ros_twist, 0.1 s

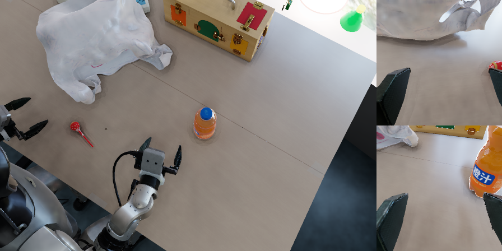R 317 -106 83, 87 39 -29, 41 -91 0, 76. L 158 227 61, 96 -12 -25, -13 -99 0, 82. Camera 188 -305 971, 22 20 -95, 66 -75 0

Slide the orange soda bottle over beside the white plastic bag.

right_twist: {linear: {x: 0.059, y: -0.107, z: 0.006}, angular: {x: 0.05, y: -0.15, z: -0.42}}
right_gripper: {position: 0.082}
left_twist: {linear: {x: 0.000, y: 0.000, z: 0.000}, angular: {x: 0.00, y: 0.00, z: 0.00}}
left_gripper: {position: 0.082}
